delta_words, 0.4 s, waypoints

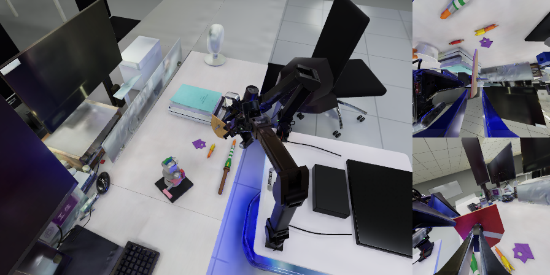R 89 812 744, -71 -5 -70, -68 33 66, 10. L 96 785 681, -50 69 52, -71 1 -70, 25. Camera 1023, 0 79 62, 100 0 0

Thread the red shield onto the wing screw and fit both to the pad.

R tipaway 0 close 10 L right 23 up 30 near 23 tipaway 0 open 1
